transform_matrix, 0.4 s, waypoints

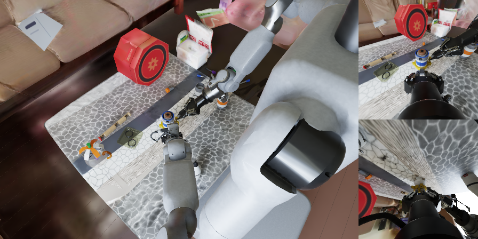R 435 -64 83, 46 62 -63, -81 58 -1, 10. L 422 13 61, 54 -49 -68, -66 -75 1, 18. Camera 28 449 992, 36 -46 -82, -79 -62 0
right matrix: -0.363 -0.812 0.457 0.435 -0.519 0.583 0.624 -0.064 -0.774 -0.011 -0.634 0.083; gripper: 0.010
left matrix: 0.515 -0.664 0.543 0.422 -0.446 -0.748 -0.492 0.013 0.733 0.012 -0.681 0.061; gripper: 0.018

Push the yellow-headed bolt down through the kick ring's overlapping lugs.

right matrix: -0.367 -0.814 0.450 0.433 -0.520 0.581 0.626 -0.064 -0.771 -0.004 -0.636 0.085; gripper: 0.000
left gripper: 0.000
